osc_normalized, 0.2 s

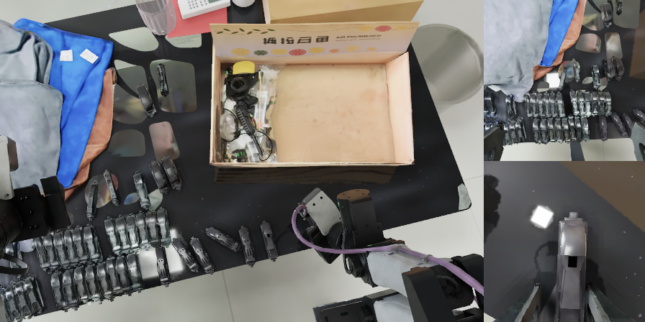R 197 -180 16, 40 26 -88, 50 -87 -3, 32. L 282 275 364, 48 -1 -88, 1 -100 1, 90. Camera 96 5 1005, 27 -6 -96, -21 -98 0

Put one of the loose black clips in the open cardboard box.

[-0.001, -0.002, 0.005, -0.003, 0.004, 0.003, 0.44, 0.000, 0.000, 0.000, 0.000, 0.000, 0.000, -1.00]
